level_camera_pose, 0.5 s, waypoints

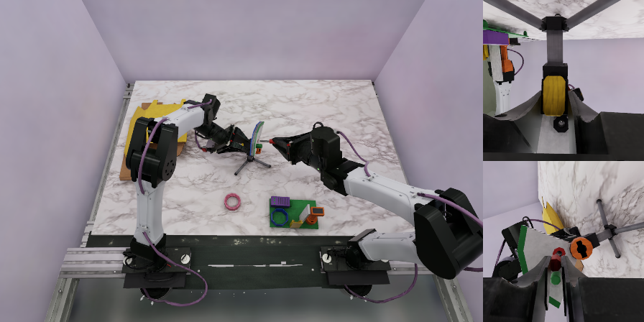R 123 680 446, -43 45 78, 17 89 -42, 14. L 24 746 463, 76 61 -20, 27 -2 96, 26. Camera 848, 0 88 48, 100 0 0
R531670361457545578517589458014 L506686366576561480527498596026

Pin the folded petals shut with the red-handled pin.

R531671361457546578517589457000 L506687366576561480527498596000
